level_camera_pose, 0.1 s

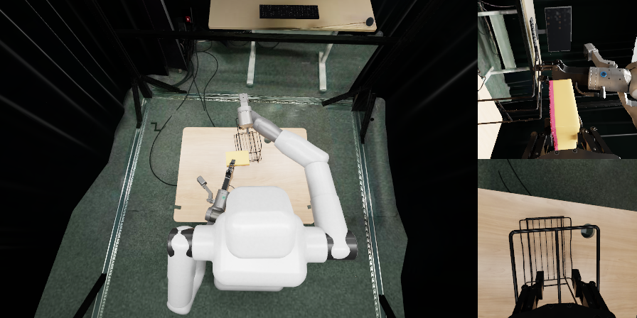R 30 1079 567, 6 95 31, 98 -11 14, 37. L -41 1028 353, 28 0 96, 0 -100 0, 29. Camera 1345, -1 94 34, 100 1 0
R508770392506595531598489514037 L490757338528500596500400500029

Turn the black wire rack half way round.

R508766391506595531598489514038 L493757343525500597500400500018
